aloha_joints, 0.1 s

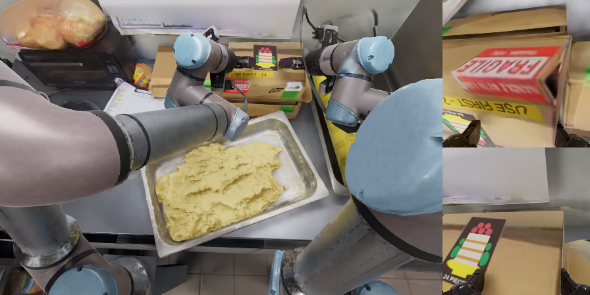R joints 75 -72 116 -169 -60 168, 673 -192 182, 60 37 -71, 23 -93 -29, 88. L joints 54 -65 108 -177 -87 -25, 675 -14 183, 60 -37 -71, 25 93 -28, 86. Camera 81 2 769, 43 4 -90, 4 -100 -3
[0.951, -1.139, 1.877, -3.081, -1.527, -0.442, 0.98, 1.312, -1.257, 2.027, -2.952, -1.040, 2.934, 1.00]

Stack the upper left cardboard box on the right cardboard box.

[0.944, -1.126, 1.878, -3.096, -1.529, -0.446, 0.97, 1.308, -1.250, 2.034, -2.965, -1.032, 2.930, 1.00]
